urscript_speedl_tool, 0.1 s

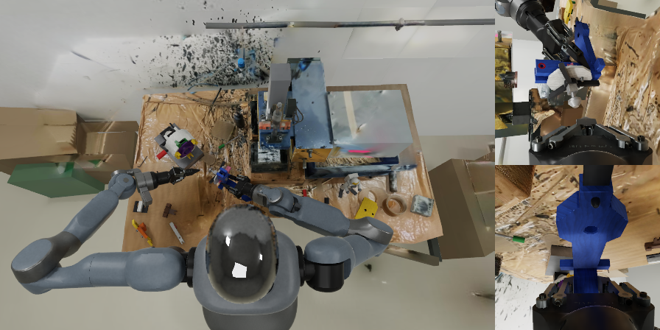R -110 1126 364, -73 51 45, -52 1 -86, 34. L -221 1095 397, 86 37 35, -33 93 -17, 0. Camera 1283, -1 93 36, 100 1 0

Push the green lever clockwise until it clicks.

speedl(in_tool([-0.007, -0.009, 0.020, 0.09, -0.03, 0.08]), a=5) # right
rq_move(211) # right
speedl(in_tool([-0.009, -0.005, -0.008, 0.00, 0.00, 0.00]), a=5) # left
rq_move(255) # left
